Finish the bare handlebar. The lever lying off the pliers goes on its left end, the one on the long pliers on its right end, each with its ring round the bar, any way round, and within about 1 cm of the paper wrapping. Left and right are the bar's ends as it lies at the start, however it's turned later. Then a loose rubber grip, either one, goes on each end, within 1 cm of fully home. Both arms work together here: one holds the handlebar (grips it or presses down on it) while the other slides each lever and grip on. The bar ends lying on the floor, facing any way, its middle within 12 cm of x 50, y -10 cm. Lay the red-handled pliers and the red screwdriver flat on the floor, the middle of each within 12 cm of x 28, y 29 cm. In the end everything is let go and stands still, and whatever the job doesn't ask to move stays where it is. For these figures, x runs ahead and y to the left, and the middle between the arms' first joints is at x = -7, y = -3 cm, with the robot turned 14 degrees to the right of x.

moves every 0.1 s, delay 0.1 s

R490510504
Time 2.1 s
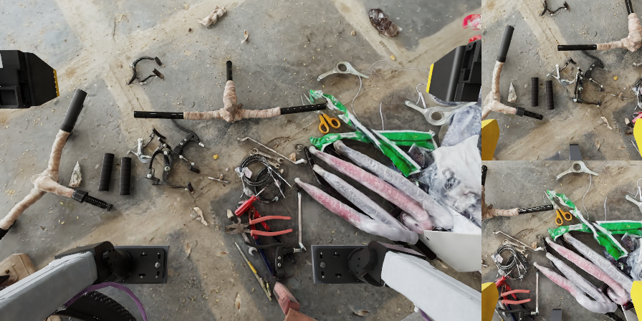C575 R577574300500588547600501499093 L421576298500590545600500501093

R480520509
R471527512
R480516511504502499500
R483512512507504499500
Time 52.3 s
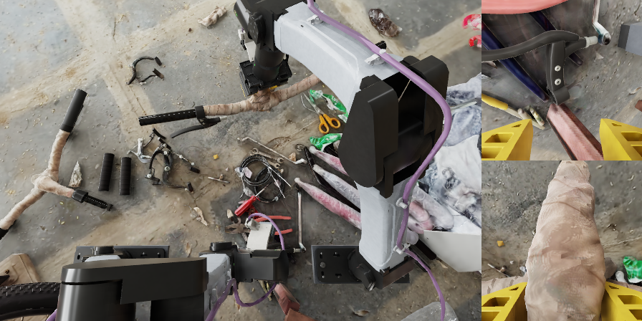C575 R512639335497599510594500533045 L521674227549586490587450495044

L487506509503498504500
L485507509503498505500
L485507509503498505500
L485507509503498505500
L485507508503499505500
L486507506502499505500
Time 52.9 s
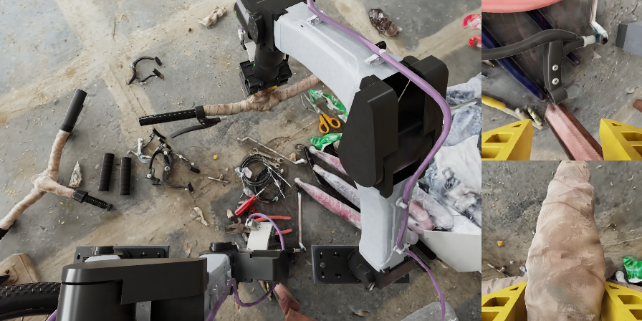C575 R512639335497599510594500533045 L520674227549587490587451496044

L489505506502499504500
L493503505502499503500
L496502504
L498501502
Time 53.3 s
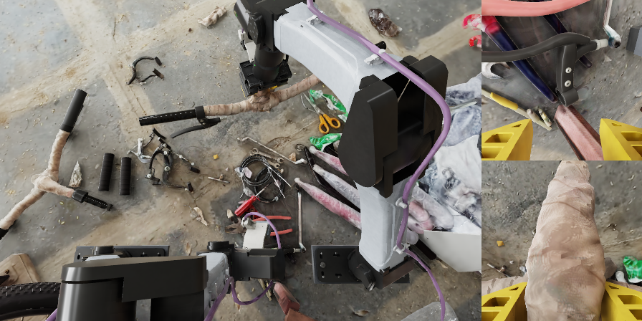C575 R512639335497599510594500533045 L518676228546588491588453496044

hold
hold
hold
hold
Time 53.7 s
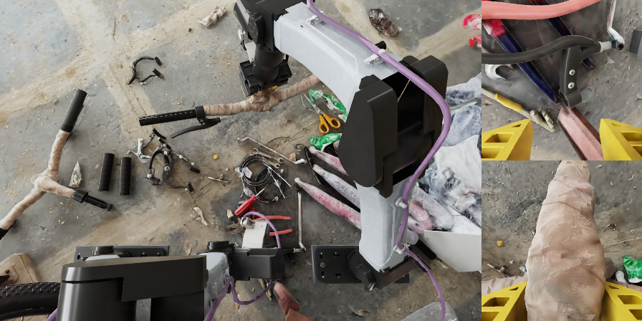C575 R512639335497599510594500533045 L518676228546588492589454496044

L511510498
L521521496501498499500
L526525495
L532522495500498496500
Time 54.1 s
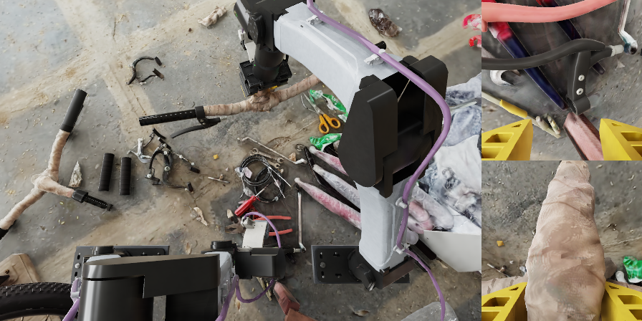C575 R512639335497599510594500533045 L518683229541591493591459496044

L533515494500498493500
L532512494499497493500
L527512494499497494500
L524510494499498494500
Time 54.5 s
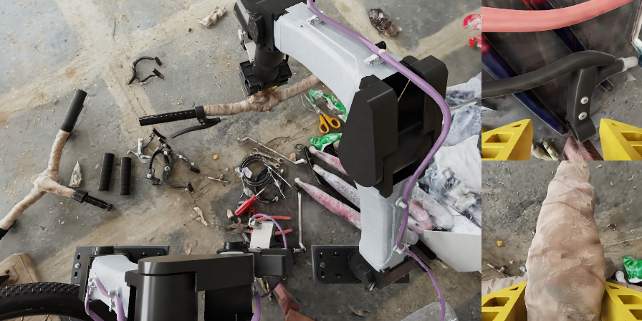C575 R512639335497599510594500533045 L523689228542591494591458495044

L522508495498498494500
L520506495498498494500
L519505494498498494500
L519505494498498495500
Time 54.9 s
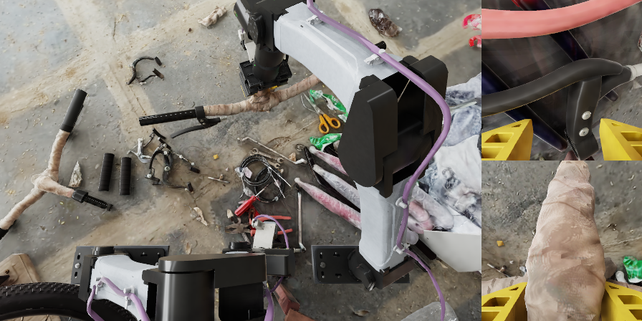C575 R512639335497599510594500533045 L525693228542590494590458496044

L519505494498498495500
L519505494498498495500
L516504494499499495500
L513503494499499496500
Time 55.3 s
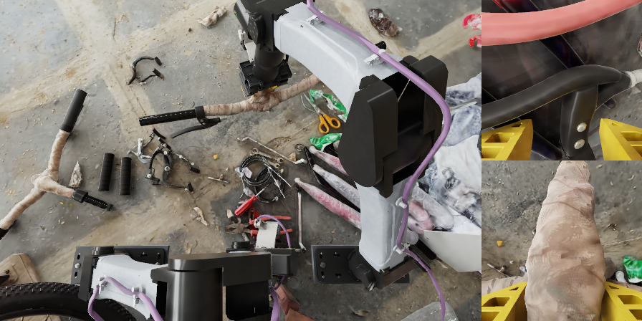C575 R512639335497599510594500533045 L527694228544590495590456496044

L510502494498499497500
L509502494498499497500
L508502494498499497500
L508502494498499497500
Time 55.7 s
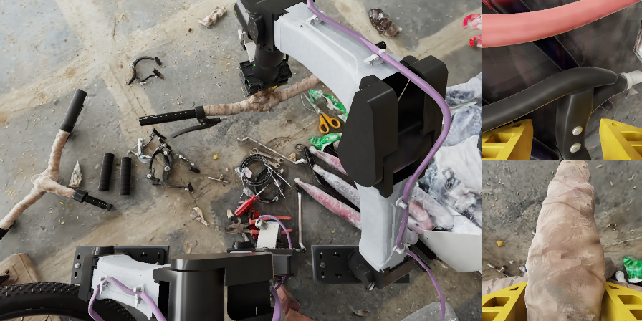C575 R512639335497599510594500533045 L528694228545589495589455496044

L507502494
L504501495
L501501497
hold
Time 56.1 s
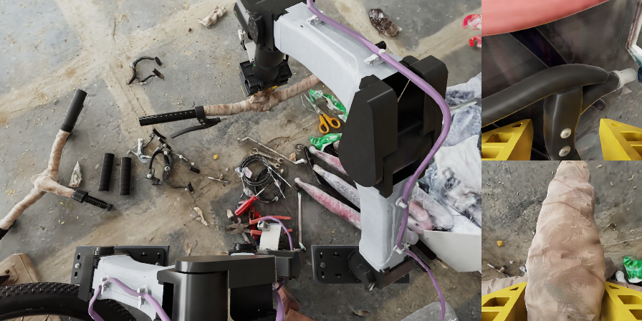C575 R512639335497599510594500533045 L530694227547588494588453497044

hold
hold
hold
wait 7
L499500500500500501460
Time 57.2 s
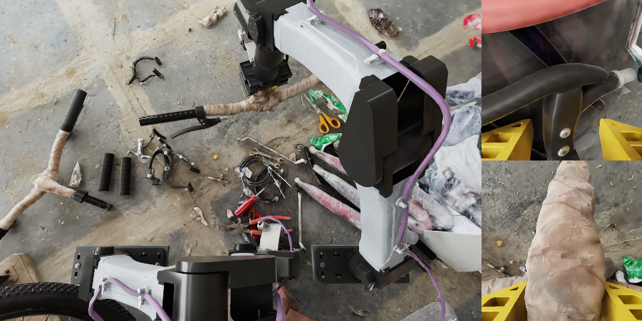C575 R512639335497599510594500533045 L530694227547588494588453498044

L499500500500500501460
R500499500500492500490 L500499500500500500478
R500497499500484499490 L500499500500500500478
R500496499500477499490 L500499500500500500478
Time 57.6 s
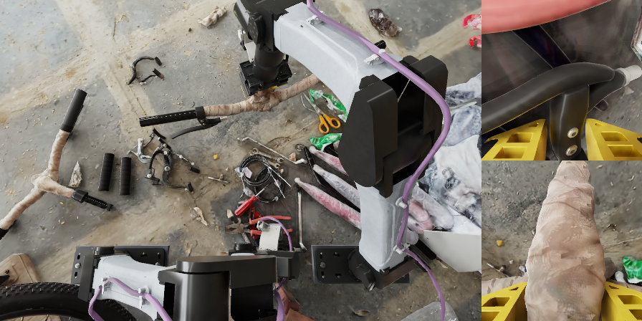C575 R512639335497599510593499537045 L530695227547588494588453498024

R500494499501473498490
R500493499501471498490
R500493499500470498490
R500492499500469498490
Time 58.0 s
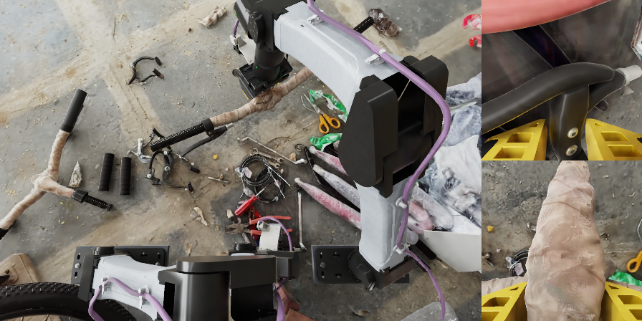C575 R512638335497600509580497559045 L530695227547588494588453498024

R500492499500469499490
R500494497499469499490
R501495496499469498490
R501495495498469498490
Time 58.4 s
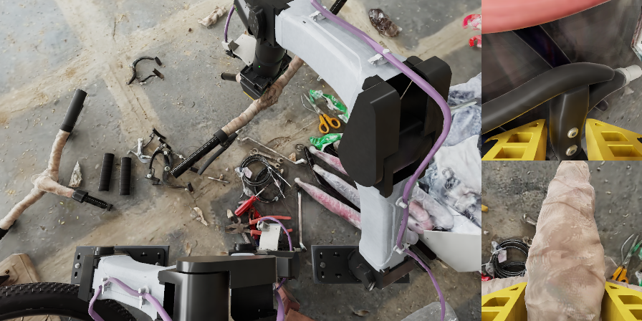C575 R512636336496599510557494582045 L530695227547588494588453498024

R500495496499469499490
R500495496498469499490
R500496495498469499490
R500496494498471499490 L493486502
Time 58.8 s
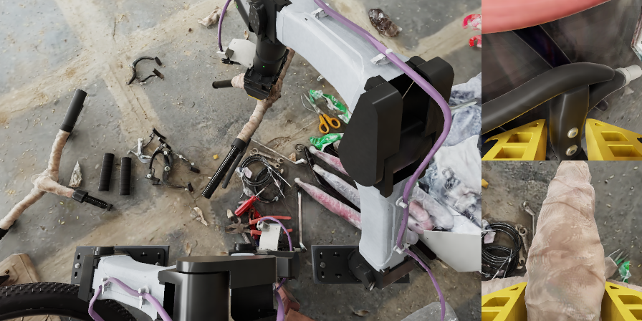C575 R512634336496599509535493594045 L530695227547588494588453498024

R500498492498473498490 L486473503
R501499491497477499490 L483467503
R501499490497478499490 L486459507
R501499489498479499490 L486458510501500497490
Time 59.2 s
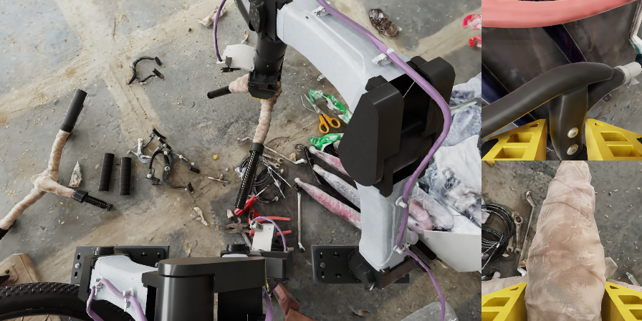C575 R512634335496600508512493599045 L523689227544590494590456498023

R501498489498479498490 L485458512502501497490
R501499487497480498490 L483460516503502497490
R502498485497480498490 L481461519504503497490
R502499483497480497490 L477463520504503498490
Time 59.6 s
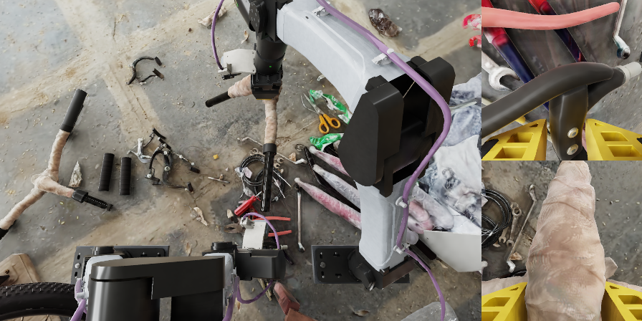C575 R512634335496600508495492600045 L516678231544590496590456498023

R503499483497484498490 L483471515503503498490
R504499480496484497490 L483472515503504498490
R504496480497483497490 L480471515503504499490
R503494479498481498490 L475466518504504499490
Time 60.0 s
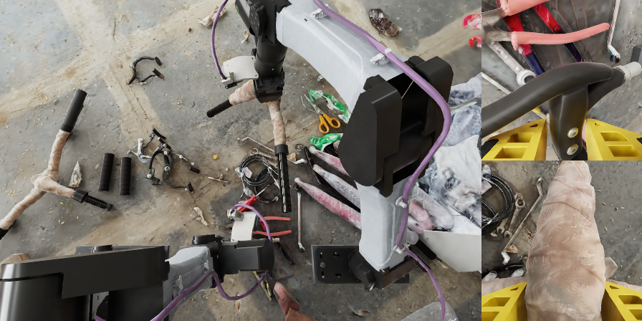C575 R513636333497600505481495598045 L508670236544590498590456497023

R502492480499484498490 L482471515503504498490
R500489478500483498490 L480473514503505499490
R498483479501482499490 L474476514503505500490
R498479478502481499490 L468472516504505501490
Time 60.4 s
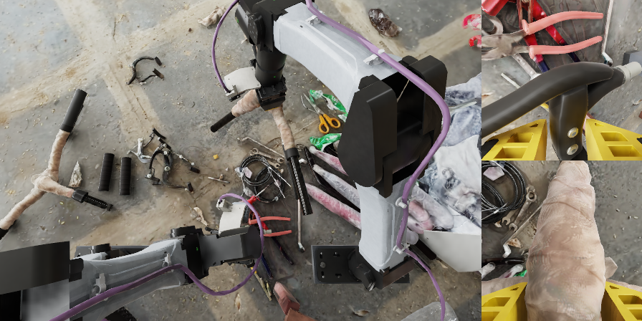C575 R514640329499600500467500594045 L502661241544590501590456495023

R499478481503484499490 L476476512503505500490
R500479477503484499490 L475477511503506501490
R500481474502483498490 L470479510502506502490
R500483470502481498490 L465475513503505501490
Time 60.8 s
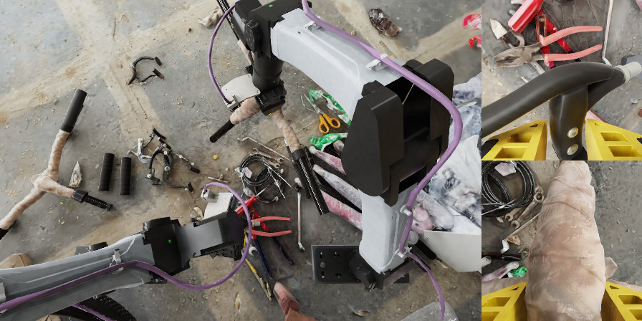C575 R512638325499600501453499588045 L494652246544590504590456493023

R501483474501484498490 L473480509503505500490
R501484472502484497490 L471482507502506502490
R501484471502484496490 L467484507502507503490
R501485465502482495490 L464478511503506502490
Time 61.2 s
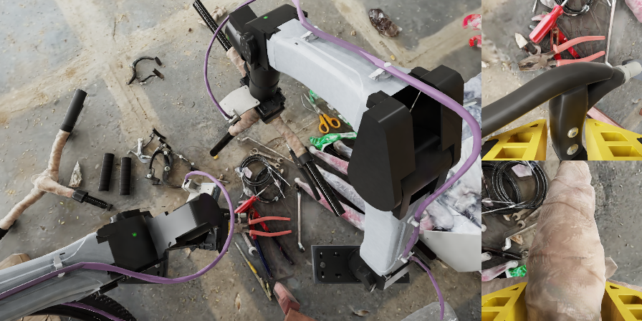C575 R511638319500600501441499581045 L485646251543590506590458492023

R502485469501485496490 L475479508503507500490
R502486467501485496490 L476477507503508500490
R503487465502484495490 L475474509503508499490
R503487460502483494490 L472467515505507497490
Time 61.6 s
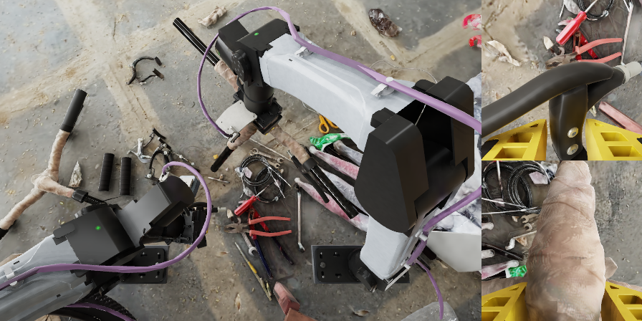C575 R508637311501600501430501572045 L474642254539592507592461492023

R504488465501485495490 L481470511505508496490
R503488464501485495490 L480472508505510497490
R504489463501485495490 L476473507504511497490
R505490457501483493490 L471469512506509497490
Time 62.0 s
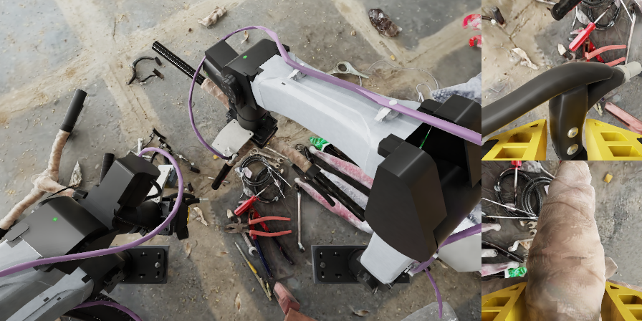C575 R505636302503600501420502561045 L464636258539592508592462492023

R506491463501486493490 L479472510506510496490
R506491462501485494490 L481473507507512496490
R508492462501485493490 L478473508507512497490
R510493457501484492490 L472470511507511497490
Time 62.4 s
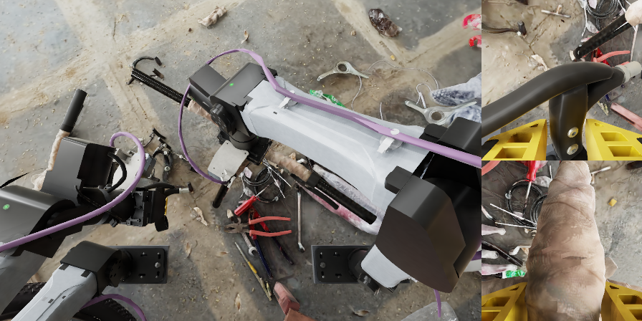C575 R502635292504600502413503548045 L454630262539591512592462490023

R511493464501486492490 L479474510506511497490
R510493463501486492490 L479477509506512497490
R512494462501485492490 L476480509506512497490
R513494459501484491490 L471478513507510497490
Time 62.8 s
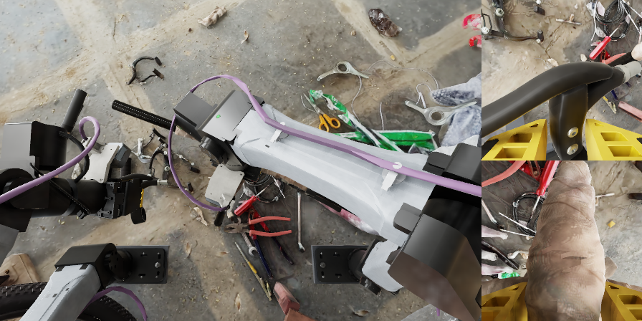C575 R499635280506600503406505534045 L442624267538592513592464488023

R515494465501486491490 L479480512508510497490
R517495477501491492490 L484484510508511497490
R522495488501496492490 L486487508507509497490
R525496494501499492490 L485488510506507497490
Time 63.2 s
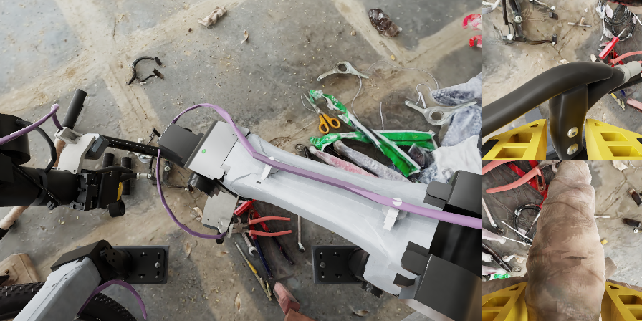C575 R496634273506600504403505525045 L435623269538592512592464483023

R526496495501499492490 L487489510506506497490
R525496494501499492490 L490490509506505497490
R526496494501499492490 L493490507506504497490
R523496495501499493490 L494490507506504497490
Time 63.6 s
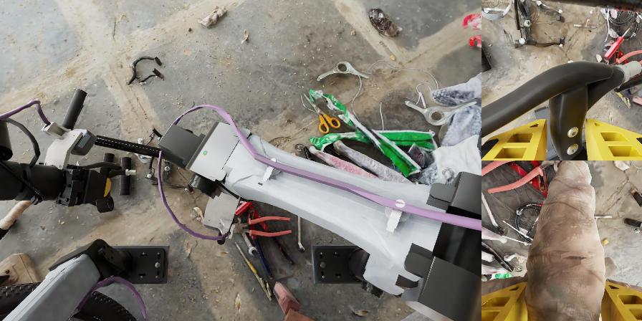C575 R498634273507600505403506525045 L430623271539591513591464481023

R517497497501499494490 L495489507505503498490
R510499498500499495490 L495489508505503497490
R505501500 L495490507505502497490
R502502500 L496491506504502497490
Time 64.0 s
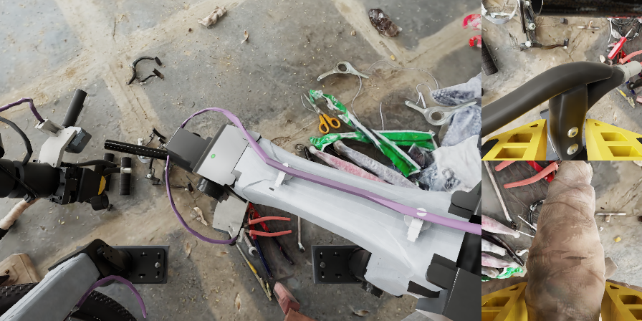C575 R502633272512599506403511524045 L427623272539591513591464479023

R500502500 L499491505504502497490
R500502500 L501490505504502497490
R500502500 L502490504504501497490
R500502500 L502490504504501497490
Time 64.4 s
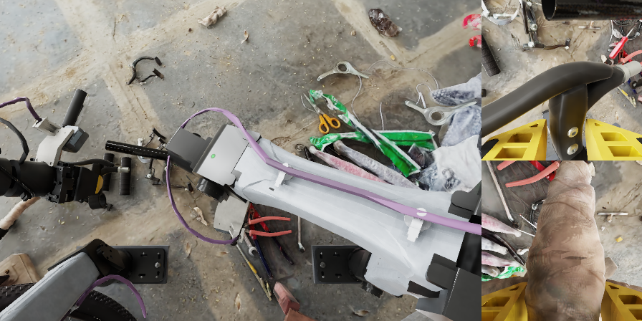C575 R502633272512599506403511524045 L427623272539591513591464478023

R500502500 L502490504504501497490
R500502500 L502491503503501498490
R500502500 L503495502
R500502500 L502497500
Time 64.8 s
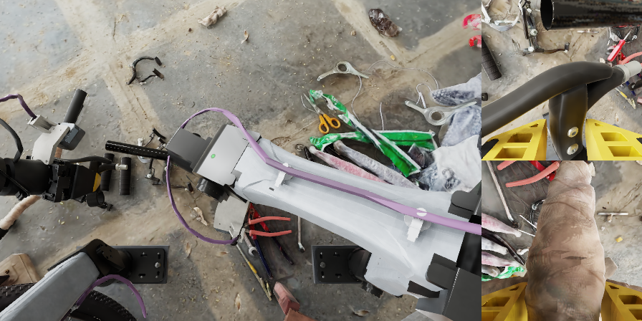C575 R502633272512599506403511524045 L427620274540590516590464476023

R499502500
R499502500
R499502500
R499502500
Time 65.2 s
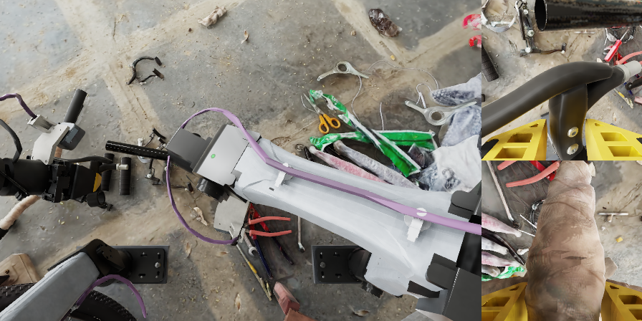C575 R502633272513599506403511524045 L427620273541590515590463476023

hold
hold
hold
hold
hold
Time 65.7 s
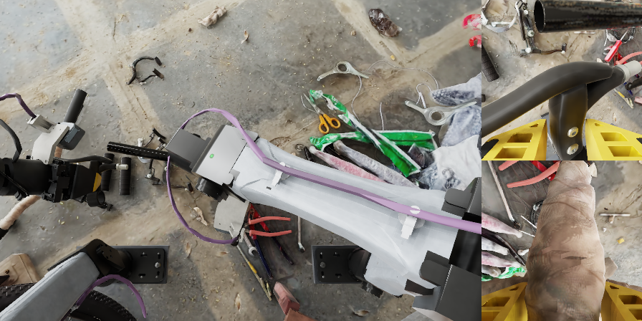C575 R502633272513599505404512524045 L427620273541590515590463476023

hold
L498500509499500507490
L497498517498501514490
L494498524497501521490
L489500529497500525490
L484503530497497528490
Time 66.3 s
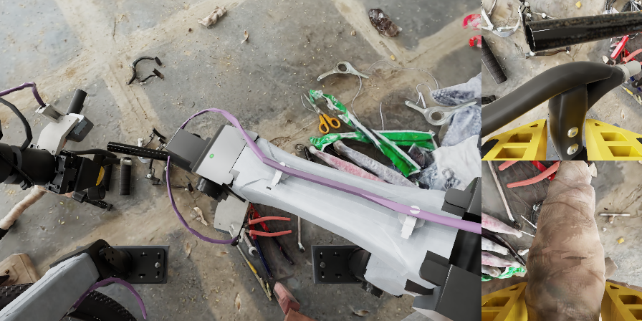C575 R502633272513599505403512524045 L429618279528595511592476469023

L482503532497496529490
L481502533499496530490
L480500534500495530490
L479500534500496531490
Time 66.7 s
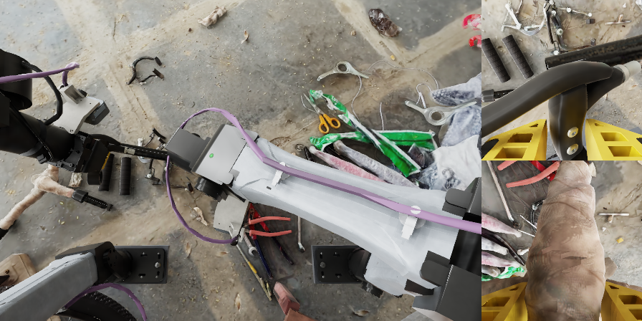C575 R502633272513599505403511524045 L428618286509599506594494467023

L479499535501496531490
L481499535501497531490
L483499532502497530490
L484499526503496525490
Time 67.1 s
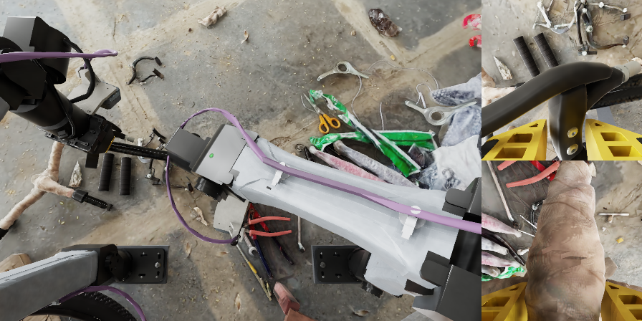C575 R502633272513599505403511524045 L427618295483599502592516464023

L488500519504495518490
L491501515504495513490
L495502515504496510490
L498504515504497509490
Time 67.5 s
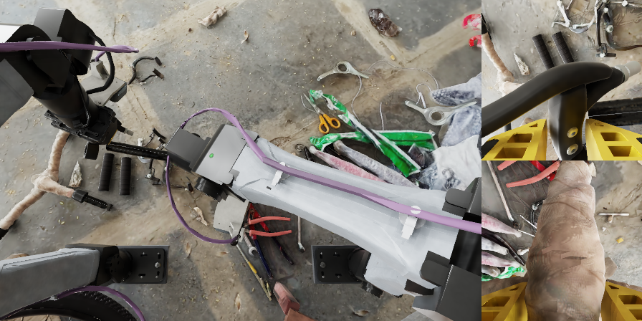C575 R502633272513599505403511524045 L427618297477597502591523465023

L499505514504497508490
L499504515505497507490
L498504516505497507490
L497502515506497507490
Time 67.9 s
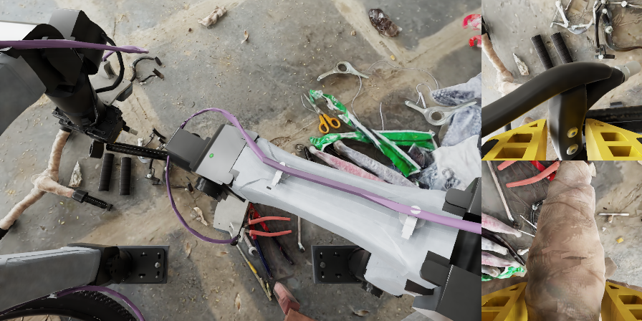C575 R502633272513599505403511524045 L428619298476597501591523465023

L496502514506498507490
L494501513505498507490
L494501512505498507490
L494501512505498507490
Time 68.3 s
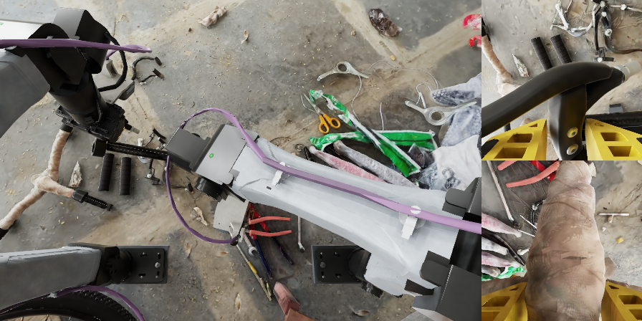C575 R502633272513599505403511524045 L429619299476597501591523465023

L493501512505498507490
L494501510504498506490
L495500507503498504490
L497499504502499503490
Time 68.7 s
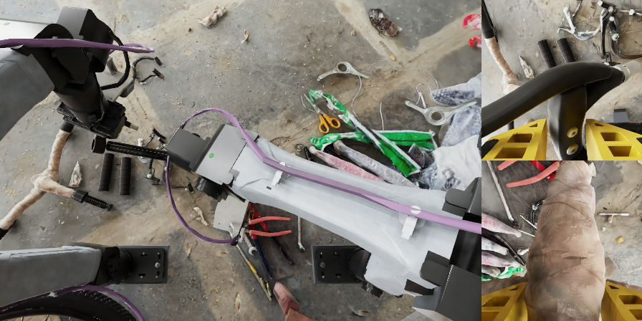C575 R502633272513599505403511524045 L428620301471596504590529468023

L498499502
hold
hold
hold
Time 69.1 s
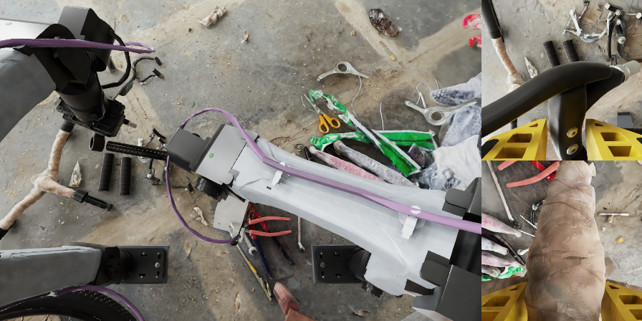C575 R502633272513599505403511524045 L427620302469595505590531469023

hold
L504502497
L508504496499501498490
L512504495
L514504494
L512505494
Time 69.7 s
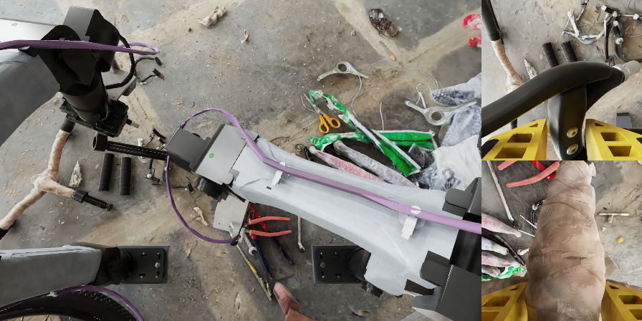C575 R502633272513599505404512524045 L430620302469595506589531467023

L509507494
L506509495
L505512495498499498490
L504514496497499498490
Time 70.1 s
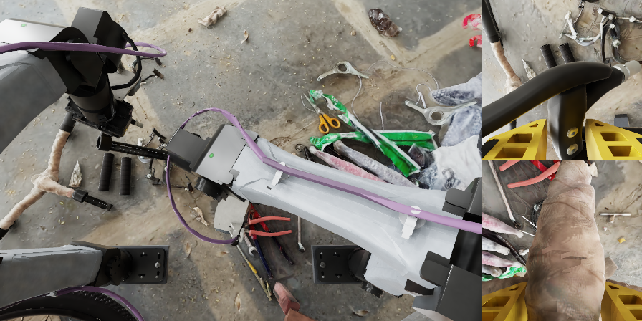C575 R503633272514599505404512524045 L431620302469595507589531468023

L503516496497500498490
L503516495497500498490
R498500501 L503517496
R498499501 L503518497
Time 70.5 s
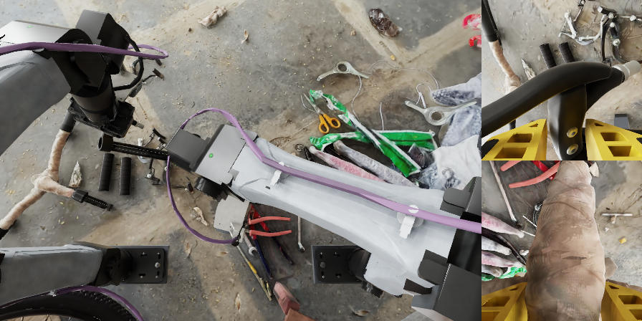C575 R503633272514599505404513524045 L431621302469595506589531468023

R498499501 L503517497498500498490
R498499501 L503515497498500498490
R498499500 L503512496
R498499500 L503512496
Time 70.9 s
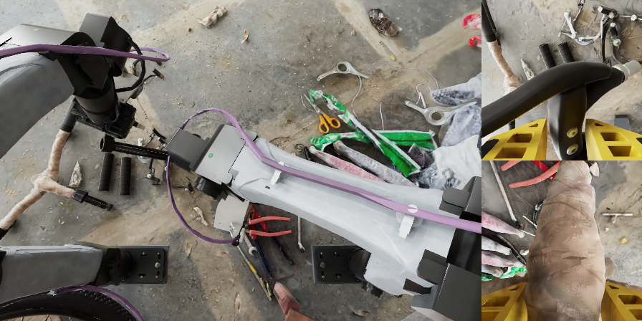C575 R503633272515599505404513524045 L431623302468595505589531467023

R498499500 L503512496
R498499501 L503512496
R497499501 L503510497
R496499502501501503490 L502507499
R495499502501501503490 L502504500
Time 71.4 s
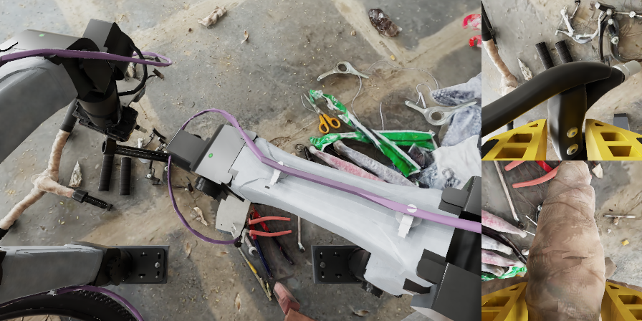C575 R504633272516599504404514523045 L431625301469595504589531467023

R495499502501501503490 L502503500
R495499502501501503490 L501502500
R495499502501501503490
R495499502501501503490
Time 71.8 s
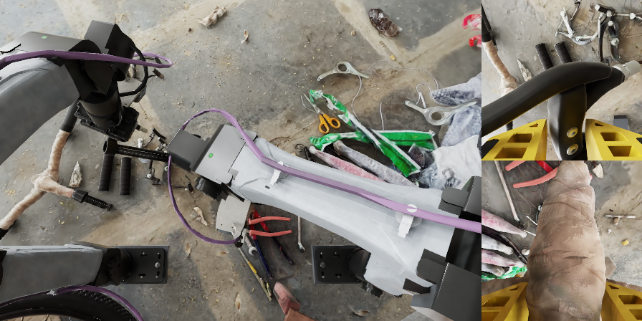C575 R504633272516599504404514523045 L431625301469595504589531467023

R496499501501501503490
R497499501 L501500499499501494490
R497499501 L501501499498502490490
R497499501 L503501499497504483490
R497499501 L503500499496507479490
R497498501 L504498499496509477490
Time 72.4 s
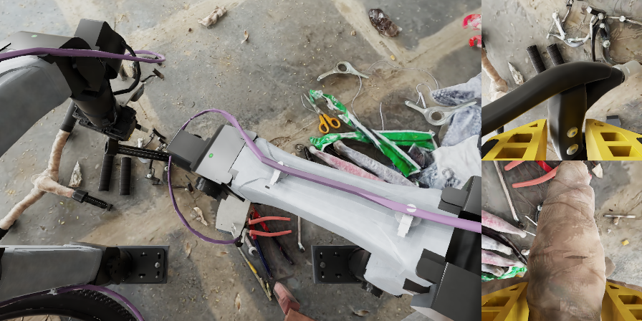C575 R503634272515599504404514523045 L431627302484599502593516468023

R497498500 L505496498496511476490
R498498500 L506495498496512476490
R499498500 L507494499496513475490
R500498500 L508494499495513475490
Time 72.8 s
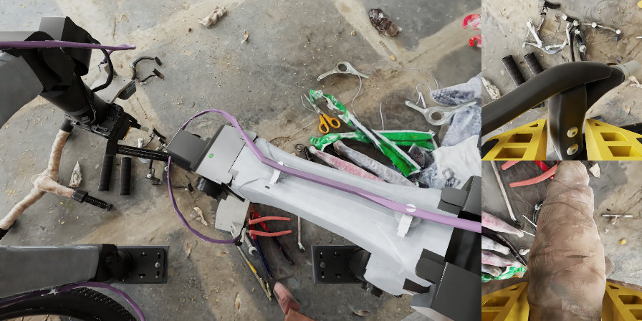C575 R503634272514599505403513523045 L430628302504600501593497464023

R501497500 L509493497495513475490
R501497499 L509492495495513475490
R502497499 L508491494495513474490
R502498499 L509490493497511481490
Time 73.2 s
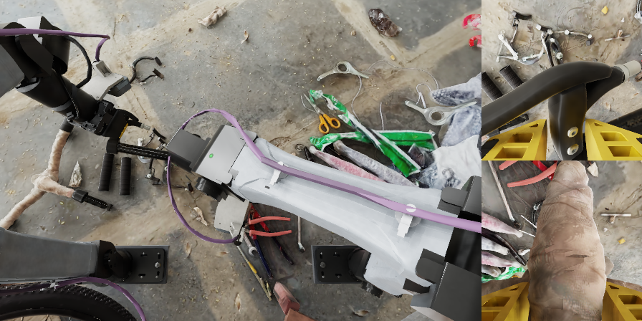C575 R502634272514599505404512523045 L431629303530595495586471459023

R502498499 L509488492498509488490
R502498499 L509487492499508494490
R501498499 L508487492499507496490
L510487491498506495490
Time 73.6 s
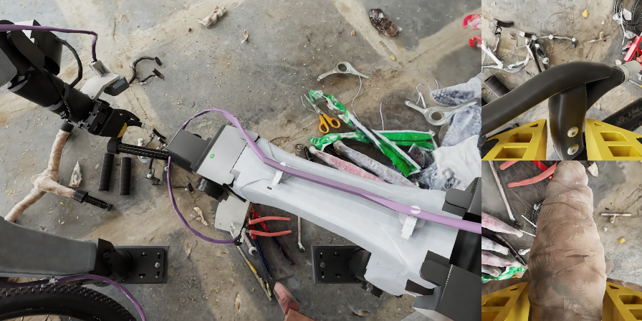C575 R503633272514599505404512523045 L432629303534594494584467456023

L511487491498506494490
L513487491498506493490
L515487490497506492490
L514487490497505492490
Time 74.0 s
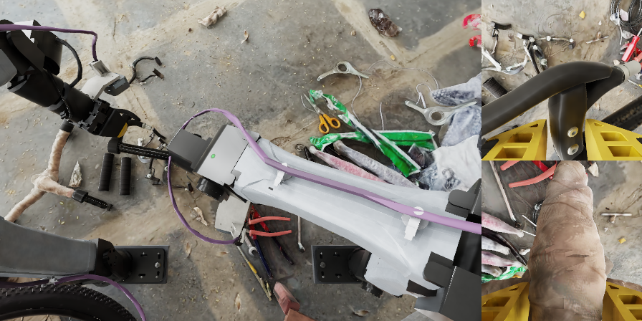C575 R503633272514599505404512524045 L433628303536593494582466455023

L512488490497505493490
L511489490497505494490
L510489490497505495490
L509489489497505496490
